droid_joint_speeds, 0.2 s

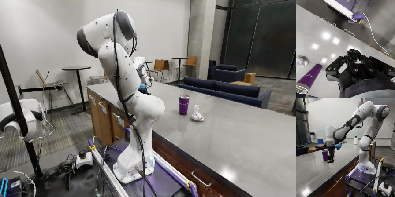R joints 13 -30 43 -155 24 134 9, 312 -236 213, 0 -6 -100, 89 45 -3, 36. Camera -525 341 618, 75 -56 -34, -60 -80 -2

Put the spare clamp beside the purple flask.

[-0.36, 0.31, 0.09, 0.17, -0.24, 0.23, 0.20, 1.00]
